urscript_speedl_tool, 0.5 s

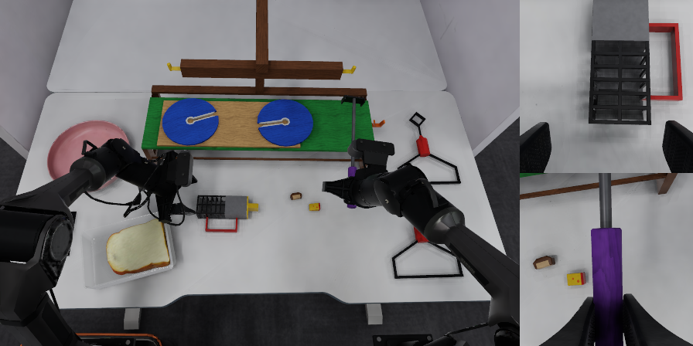R 210 706 313, -7 92 37, 99 11 -8, 18. L -149 783 334, 52 85 2, 1 2 -100, 72. Camera 849, 2 89 45, 100 -2 0

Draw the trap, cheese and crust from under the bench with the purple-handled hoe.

speedl(in_tool([0.101, 0.178, 0.107, -0.17, -0.21, -0.17]), a=5) # right
rq_move(255) # right
speedl(in_tool([-0.002, 0.001, -0.001, 0.00, 0.00, -0.02]), a=5) # left
rq_move(72) # left
